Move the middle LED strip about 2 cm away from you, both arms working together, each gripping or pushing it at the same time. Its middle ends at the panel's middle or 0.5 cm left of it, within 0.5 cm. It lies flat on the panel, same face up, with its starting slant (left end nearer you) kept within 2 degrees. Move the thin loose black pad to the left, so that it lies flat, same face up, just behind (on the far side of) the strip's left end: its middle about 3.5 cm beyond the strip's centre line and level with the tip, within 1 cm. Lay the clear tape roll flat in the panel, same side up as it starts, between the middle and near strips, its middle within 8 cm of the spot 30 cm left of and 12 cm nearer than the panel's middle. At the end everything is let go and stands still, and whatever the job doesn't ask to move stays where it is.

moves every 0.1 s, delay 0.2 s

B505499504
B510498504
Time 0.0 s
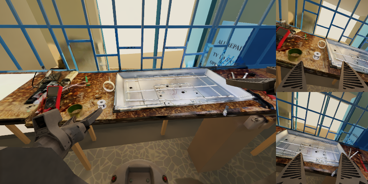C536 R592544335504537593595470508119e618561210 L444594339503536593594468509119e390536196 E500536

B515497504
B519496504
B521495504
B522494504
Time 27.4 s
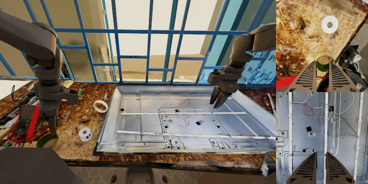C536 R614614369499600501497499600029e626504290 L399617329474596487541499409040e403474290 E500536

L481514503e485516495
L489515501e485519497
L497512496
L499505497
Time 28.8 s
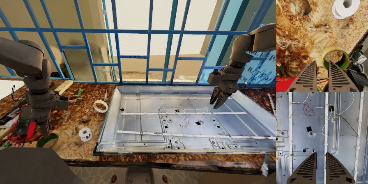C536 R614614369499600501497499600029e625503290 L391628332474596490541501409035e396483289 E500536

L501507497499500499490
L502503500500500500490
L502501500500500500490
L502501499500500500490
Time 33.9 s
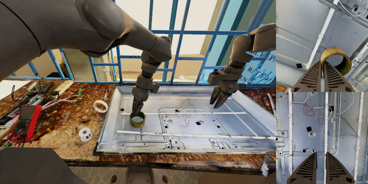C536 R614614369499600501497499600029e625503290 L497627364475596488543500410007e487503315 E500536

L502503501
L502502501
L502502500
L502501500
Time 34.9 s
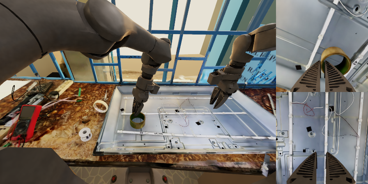C536 R614614369499600501497499600029e625503290 L497628364475596488542500409022e487504315 E500536

hold
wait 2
L500494500
L500488500
L499478499
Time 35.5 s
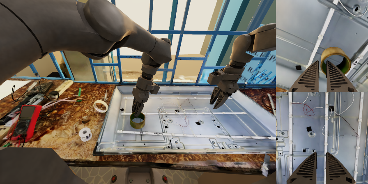C536 R614614369499600501497499600029e625503290 L497627364475596489542500409023e487503315 E500536

L498471499
L495464501
L493460501
L493466503
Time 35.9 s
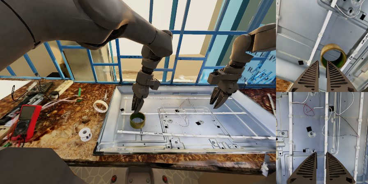C536 R614614369499600501497499600029e625503290 L497617363475596488542500409023e486496313 E500536

L494474503e502482492
L496487502e504491494
L501495502
hold
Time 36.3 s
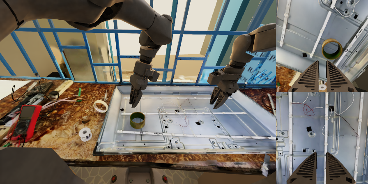C536 R614614369499600501497499600029e625503290 L494607364475596489543500410023e485489311 E500536

hold
hold
hold
hold
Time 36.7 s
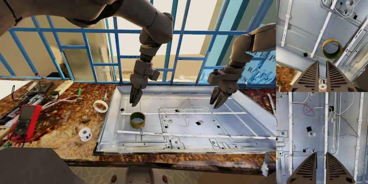C536 R614614369499600501497499600029e625503290 L494607364475596489542500409023e485489311 E500536

hold
hold
hold
hold
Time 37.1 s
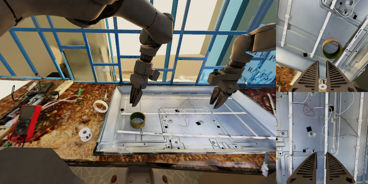C536 R614614369499600501497499600029e625503290 L494607364475596488542500409023e485489311 E500536

hold
hold
hold
hold
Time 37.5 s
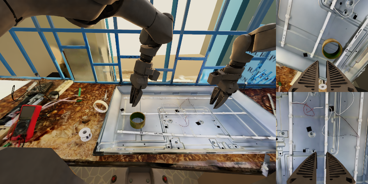C536 R614614369499600501497499600029e625503290 L494607364475596488542500409023e485489311 E500536

done
